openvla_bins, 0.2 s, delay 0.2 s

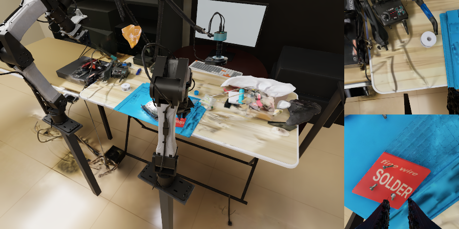R 45 13 971, 2 69 72, 94 -25 22, 20. L -442 -361 987, 26 37 89, 84 37 -40, 94. Camera 702, 0 -75 -66

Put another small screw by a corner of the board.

127 131 129 125 139 140 53 128 128 128 128 128 128 254
